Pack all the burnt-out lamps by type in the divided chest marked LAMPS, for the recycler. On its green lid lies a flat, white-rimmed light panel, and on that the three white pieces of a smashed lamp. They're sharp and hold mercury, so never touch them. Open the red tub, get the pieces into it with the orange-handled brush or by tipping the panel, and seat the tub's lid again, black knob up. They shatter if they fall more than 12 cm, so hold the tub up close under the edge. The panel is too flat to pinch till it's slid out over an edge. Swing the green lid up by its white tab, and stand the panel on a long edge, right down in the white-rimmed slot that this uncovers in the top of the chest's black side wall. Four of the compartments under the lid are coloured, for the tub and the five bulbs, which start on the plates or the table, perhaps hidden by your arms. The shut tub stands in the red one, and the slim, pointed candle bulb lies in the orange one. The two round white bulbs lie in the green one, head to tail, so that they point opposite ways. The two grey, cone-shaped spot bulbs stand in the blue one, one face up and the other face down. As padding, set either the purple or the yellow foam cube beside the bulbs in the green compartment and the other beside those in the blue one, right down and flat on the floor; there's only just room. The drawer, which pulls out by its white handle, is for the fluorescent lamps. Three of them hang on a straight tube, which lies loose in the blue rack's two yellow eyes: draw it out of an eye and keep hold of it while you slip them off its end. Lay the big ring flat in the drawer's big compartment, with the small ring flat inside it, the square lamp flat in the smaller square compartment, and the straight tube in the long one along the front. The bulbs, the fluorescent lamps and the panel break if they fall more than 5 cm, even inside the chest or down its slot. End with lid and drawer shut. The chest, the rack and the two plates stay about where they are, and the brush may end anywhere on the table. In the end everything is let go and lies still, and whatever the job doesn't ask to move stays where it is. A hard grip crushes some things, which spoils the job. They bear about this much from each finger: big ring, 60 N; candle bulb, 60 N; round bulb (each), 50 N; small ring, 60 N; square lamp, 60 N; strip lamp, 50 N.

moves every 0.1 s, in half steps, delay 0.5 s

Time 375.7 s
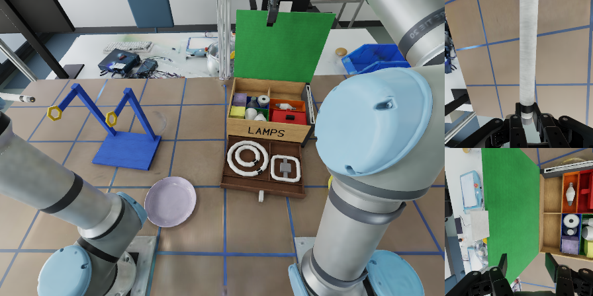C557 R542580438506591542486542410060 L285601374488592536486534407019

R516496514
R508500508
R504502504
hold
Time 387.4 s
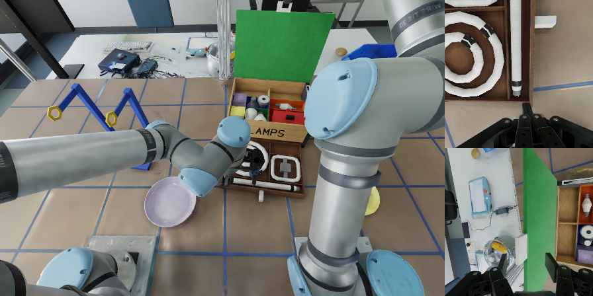C557 R554574450506591541486542410060 L500667327493599511484509402000

L495522464504500492500
L493524460506500490500
L493526460506500490500
L495520466504500492500
L495524470504500494500
L496528472502500494500
L496534474502500494500
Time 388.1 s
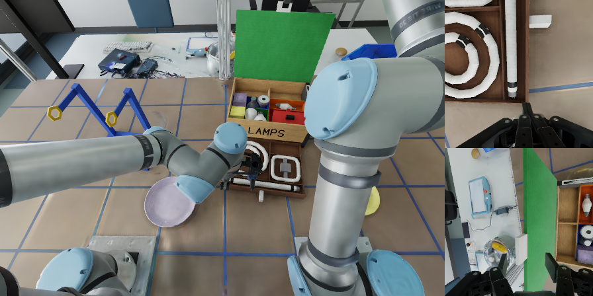C557 R554574450506591541486542410060 L499669324496599512484511402000

L496538474504500494500
L498534480
L502534492
L506534504
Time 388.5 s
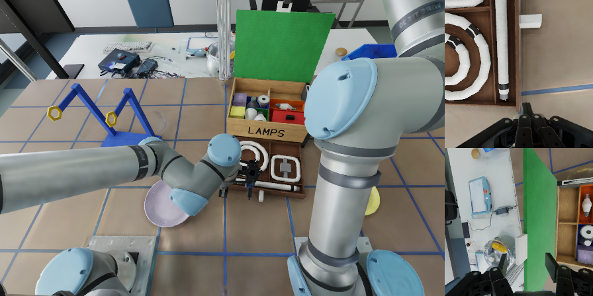C557 R554574450506591541486542410060 L499672320499599514484514402000

L510536516502500498500
L512536520
L512528528506500498500
L513520536508500498500
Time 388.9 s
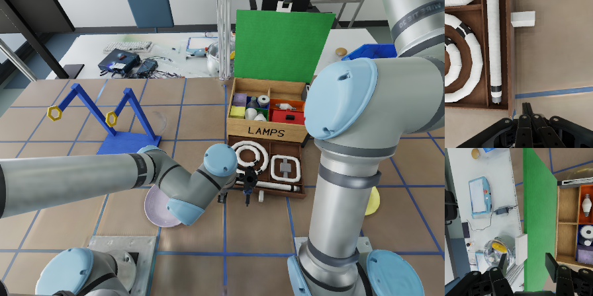C557 R554574450506591541486542410060 L498675317502599515485515402000

L515510544510500498500
L515506548510500500500
L515502550510500500500
L515502550510500500500
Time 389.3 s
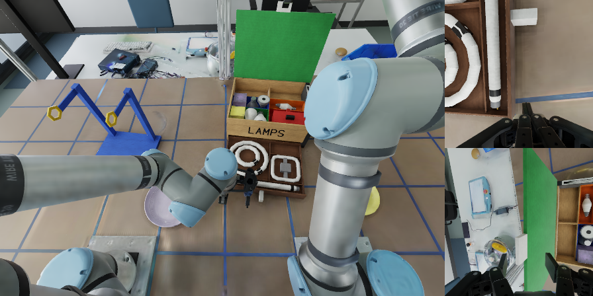C557 R554574450506591541486542410060 L499679318502599516485516403000

L515502548510500498500
L515502548510500498500
L515502550510500498500
L515500550510500498500
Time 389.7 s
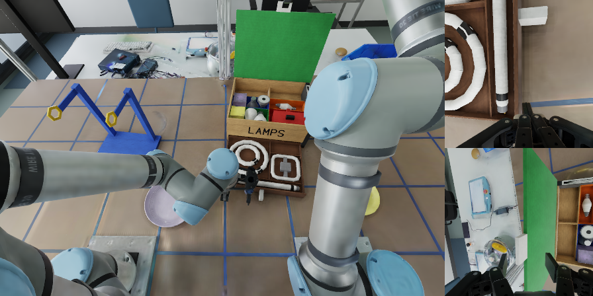C557 R554574450506591541486542410060 L501681322503598519485520403000

L515500552510500498500
L515500552510500498500
L515500552510500498500
L513502548510500498500
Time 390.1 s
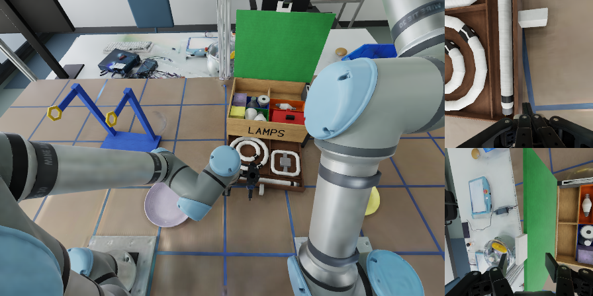C557 R554574450506591541486542410060 L502681328503597524485524404000

L513502548510500498500
L513502548510500498500
L513502550510500498500
L515500550510500498500
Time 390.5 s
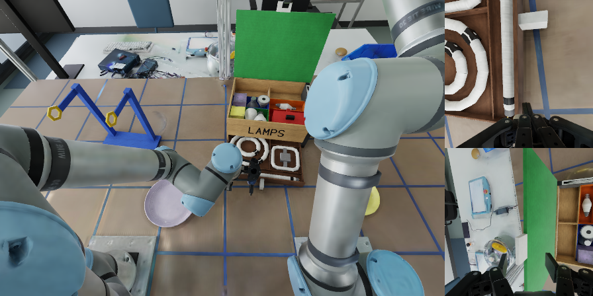C557 R554574450506591541486542410060 L504681334504596528485528405000

L515500552510498498500
L515500552512498498500
L515502548510498500500
L513502548510500500500
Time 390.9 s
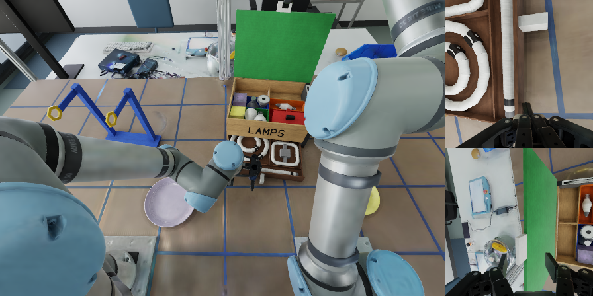C557 R554574450506591541486542410060 L506681340505595532485532407000

L513502548510500500500
L513502550510500498500
L515502550510500498500
L515502552512500498500
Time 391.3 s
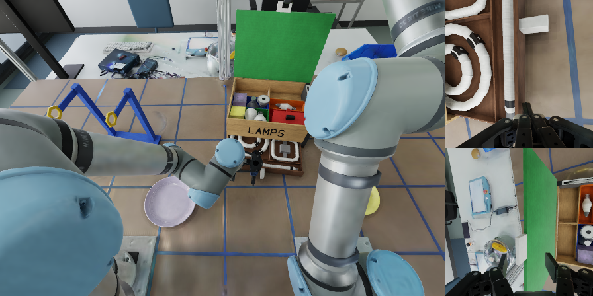C557 R554574450506591541486542410060 L507681345506593536485536408000

L515500552512500498500
L513500548510500498500
L513500548510500498500
L513502548510500498500
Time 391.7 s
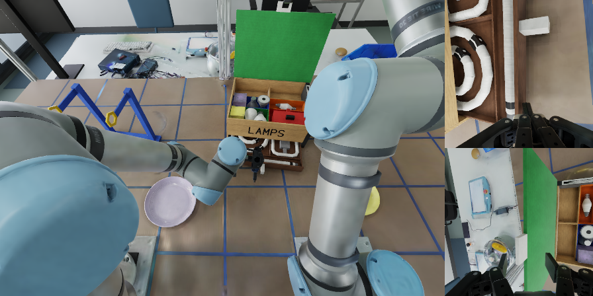C557 R554574450506591541486542410060 L509682351506592540486540410000

L515502550510500498500
L515502550510500498500
L515502552510500498500
L515502552510500498500
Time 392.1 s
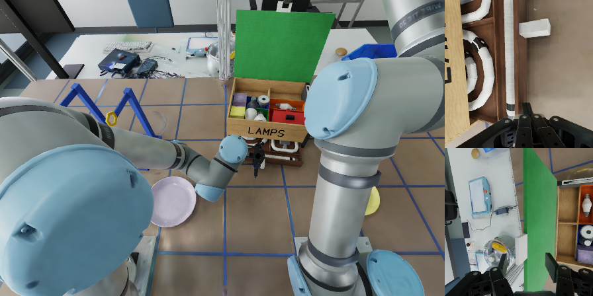C557 R554574450506591541486542410060 L511682357507590544486544412000

L513502548510500500500
L513502548510500500500
L513502548510498500500
L513502550510498498500
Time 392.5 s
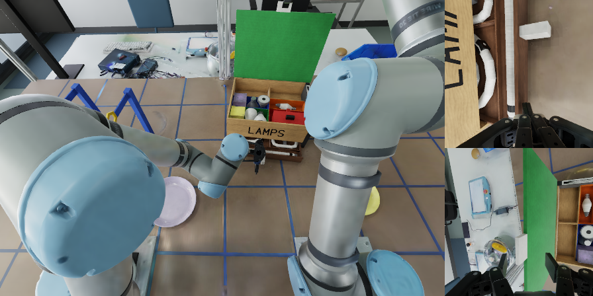C557 R554574450506591541486542410060 L512682362508588547486548413000

L513502550510498498500
L513502552510500498500
L515502552512500498500
L513502548510500498500
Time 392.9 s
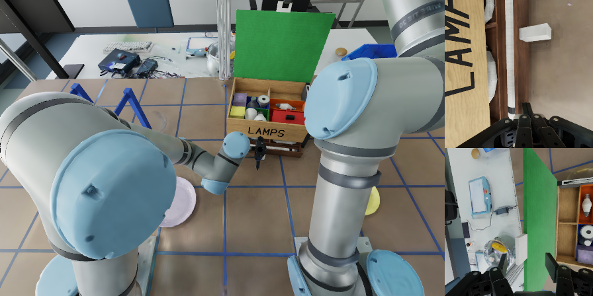C557 R554574450506591541486542410060 L514682368508586551486552416000

L511500546508500498500
L509500542
L507500536
L504502528
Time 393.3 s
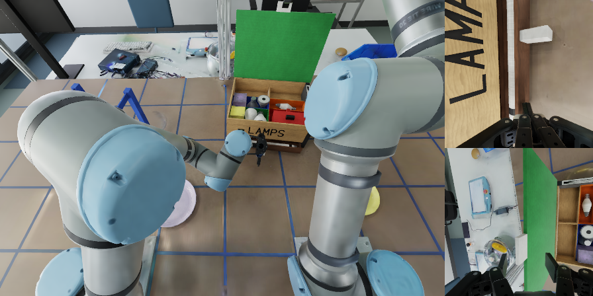C557 R554574450506591541486542410060 L516682373508583555487555418000

L504502520
L502502512
L492468478
L481434448
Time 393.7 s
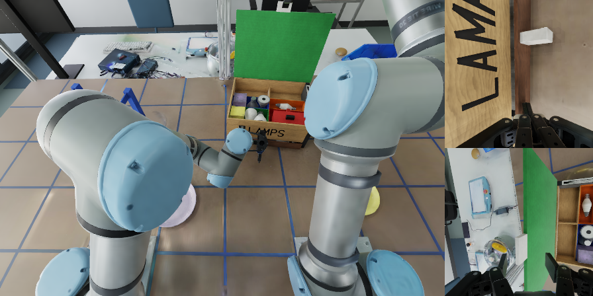C557 R554574450506591541486542410060 L517682379509581558487558420000

L459396441492500502514
L443368441486500502508
L427354455480500504517
L415346469476500504517
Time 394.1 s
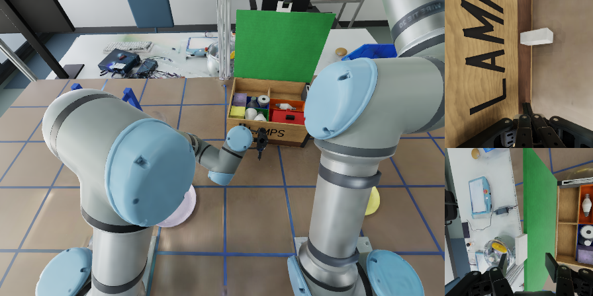C557 R554574450506591541486542410060 L517682381509581558487559420000

L410342480472500504518
L428378485478500502515
L428376489478500502513
L426372491478500502518
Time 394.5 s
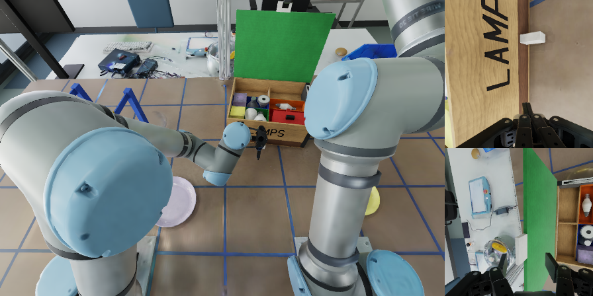C557 R554574450506591541486542410060 L514671375509582556487557419004

L420360491474500502513
L412346492472500504518
L408340490472500504518
L430376491478500502522
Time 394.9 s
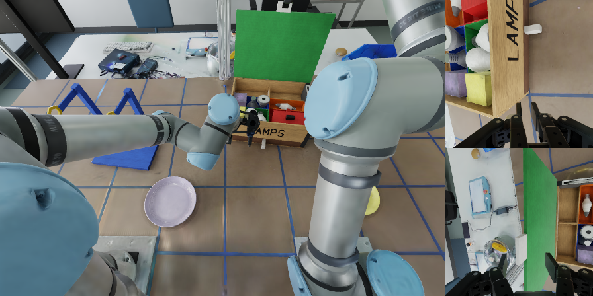C557 R554574450506591541486542410060 L504654372507588547486548413020

L428374491478500502517
L426370491478498502513
L420358491474498504518
L412346492472500504512
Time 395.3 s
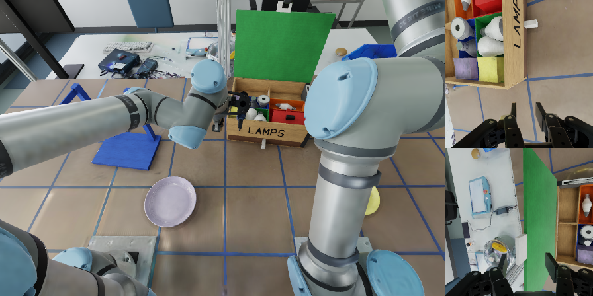C557 R554574450506591541486542410060 L495638372506592538485539409033

L408340490470500505517
L428376491478500502518
L428374491478500502513
L450410493484500502509
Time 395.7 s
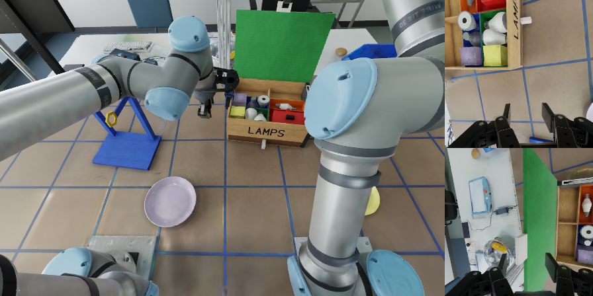C557 R554574450506591541486542410060 L485622371504596529485529406051

L466436497490500500500
L480462498494500500500
L490482500
L494492500
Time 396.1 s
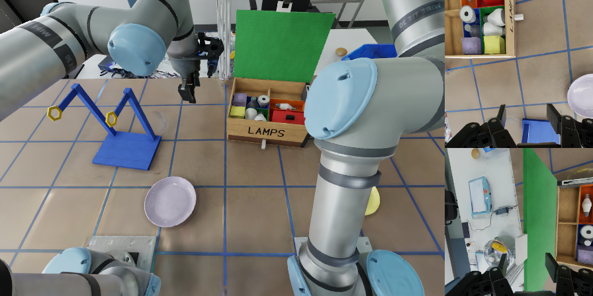C557 R554574450506591541486542410060 L475605370502598518484518403064

L498496500
hold
hold
hold
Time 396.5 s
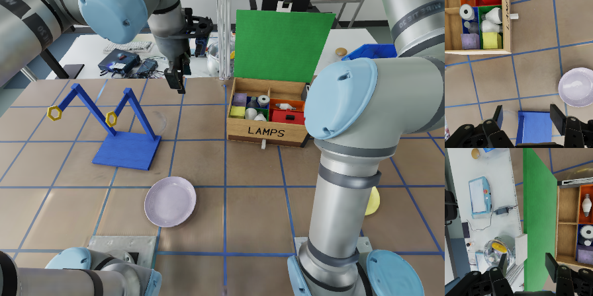C557 R554574450506591541486542410060 L470596369502599513484513402070

hold
hold
R500510506
R502522512
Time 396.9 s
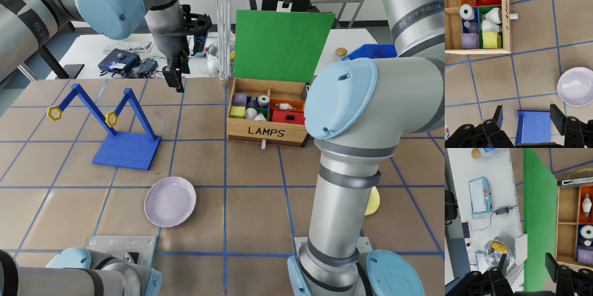C557 R554574450506591541486542410060 L470595369502599512484512402070

R502532516
R502540522
R504544522
R504546524
R504548524
R504544522
R500530506500500500487
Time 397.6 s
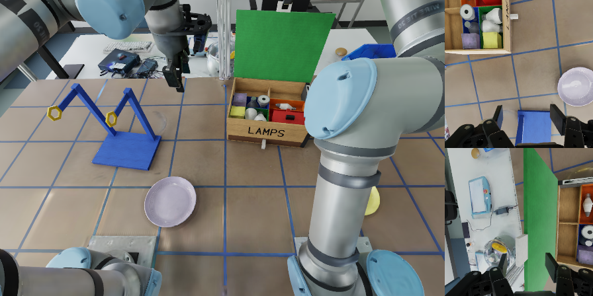C557 R554575451506591541486542410060 L470595369502599512484513402070

R498516490502500500487
R496502474502500498487
R495488464
R495486468
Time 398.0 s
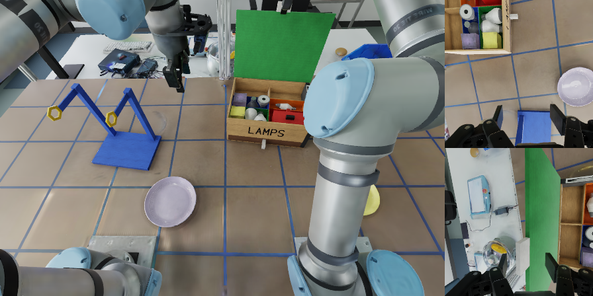C557 R554580454506591541486542410060 L470595369502599512484513402070

R493488466504500500492
R493488462504500500492
R493488458506500500492
R491488454506500500490
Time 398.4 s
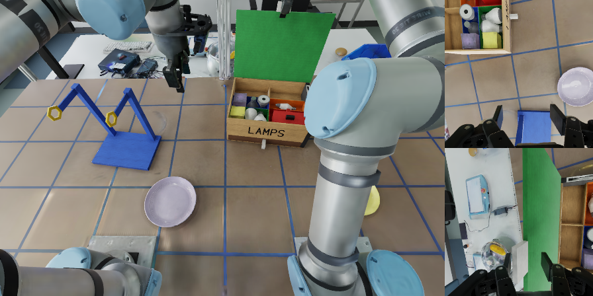C557 R555584454506591541486542410048 L470595369502599512484512402070

R493490460
R493494460506500498500
R493496458506500498500
R493498456506500498500
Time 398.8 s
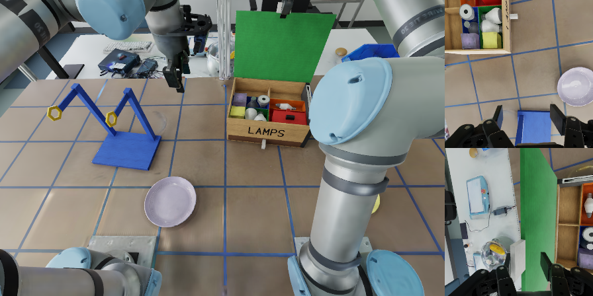C557 R554582449507590543486543411043 L470595369502599512484512402070

R491498454506500500500
R491500452506500500500
R491500450506500500500
R493500458506500500500
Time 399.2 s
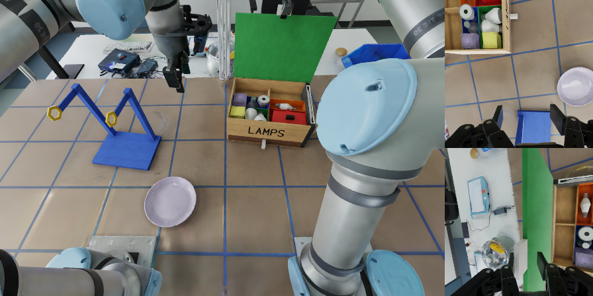C557 R553581444507589544486545412037 L470595369502599512484512402070

R493500458506500498500
R493502458506500498500
R493502454506500498500
R493504452508500498500
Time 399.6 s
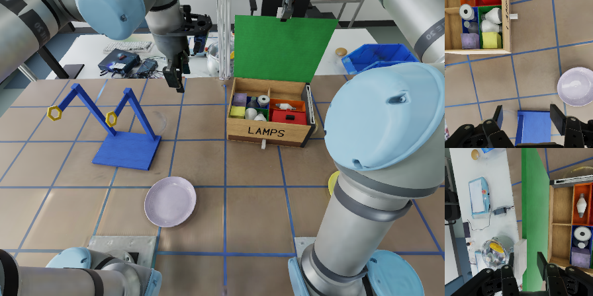C557 R552581439507588546486547413037 L470595369502599512484512402070

R491504452508500500500
R491504452508500500500
R491506452508500500500
R491506452508500500500
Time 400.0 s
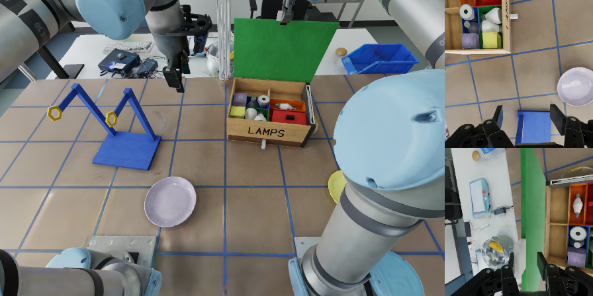C557 R551581434508587548486549414037 L470595369502599512484512402070

R493506452508500498500
R493508452508500498500
R493508452508500498500
R493506462
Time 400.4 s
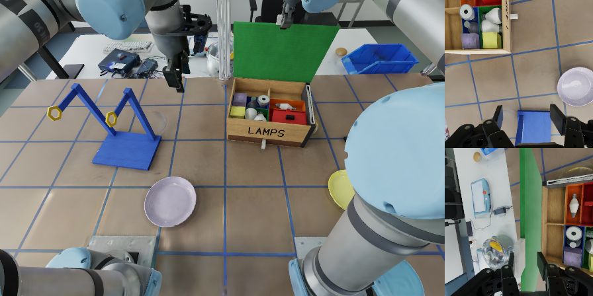C557 R550582428508586551487552415036 L470595369502599512484512402070

R493508462
R493510462506500500500
R493512460506500500500
R493514456508500500500
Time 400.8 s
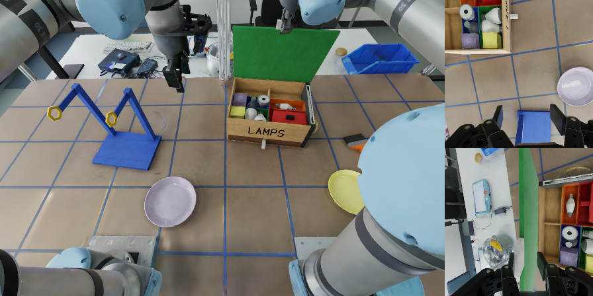C557 R550583423508584554487554417036 L470595369502599512484512402070

R493514458508500498500
R493518458508500498500
R493520458508500498500
R493522458508500498500
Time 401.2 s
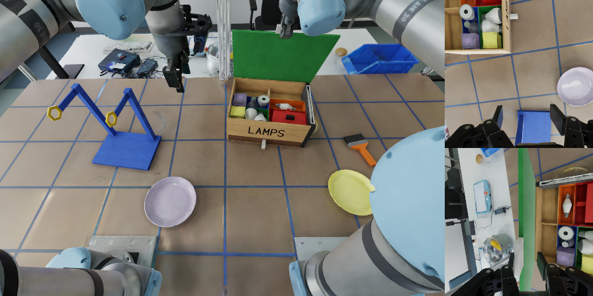C557 R549584418509583555487556418036 L470595369502599512484512402070

R493524458508500500500
R493524458506502500500
R493524458506502500500
R493526458506500500500
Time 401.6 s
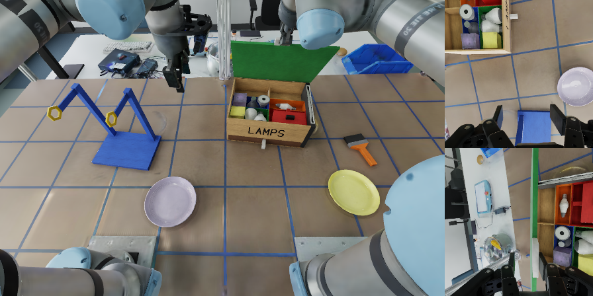C557 R548586413509581558488559420036 L470595369502599512484512402070

R493526460506500498500
R493528460506500498500
R493530462506500498500
R493530462506500500500
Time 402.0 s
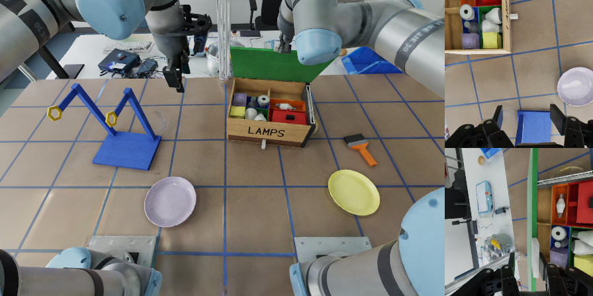C557 R547589408510579560488561422036 L470595369502599512484512402070

R493530462506500500500
R495526466506500500500
R495528466506500500500
R495530468506500500500
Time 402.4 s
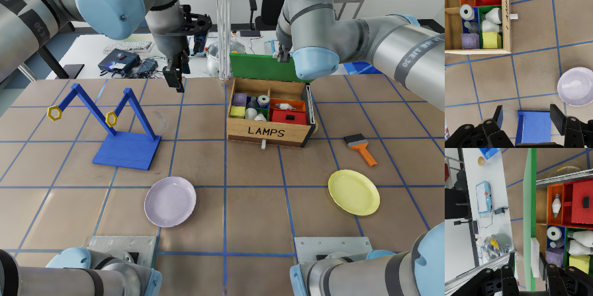C557 R546593403510578562488563423036 L470595369502599512484512402070

R495532468506500498500
R495534468506500498500
R495534466506500498500
R495534466506500500500
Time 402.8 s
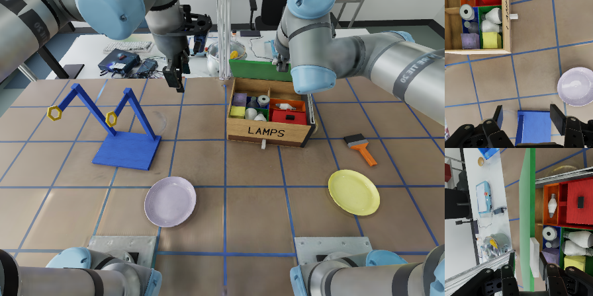C557 R546596399510576564488565425036 L470595369502599512484512402070

R495530470506500500500
R496532472506500500500
R496534472506500500500
R496536472506500500500
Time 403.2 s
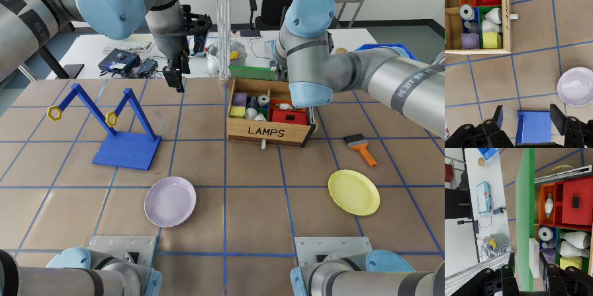C557 R545600396510575565488566426036 L470595369502599512484513402070

R496538472506500498500
R496538472506500498500
R496538472506500498500
R496534474506500500500
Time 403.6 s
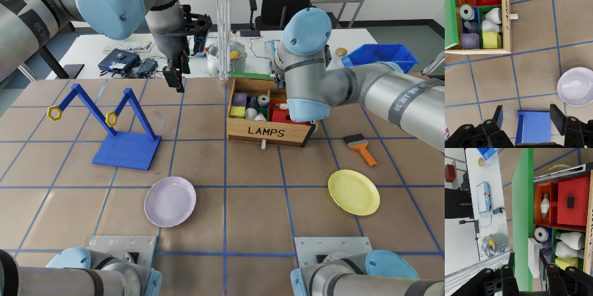C557 R545604391511573567489568428036 L470595369502599512484513402070

R496536476506500500500
R496536476506500500500
R496538478506500500500
R496540478506500500500
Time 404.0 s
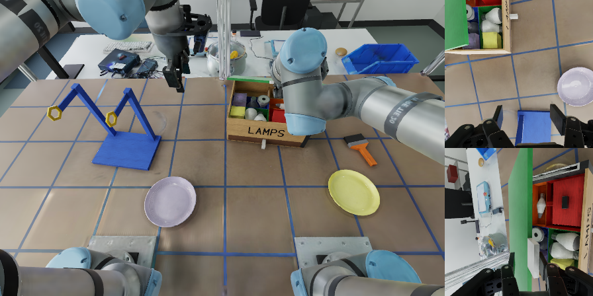C557 R544609388511572569489570429036 L470595369502599512484513402070

R498544478506500498500
R498544478506500498500
R498540480506502498500
R498540480
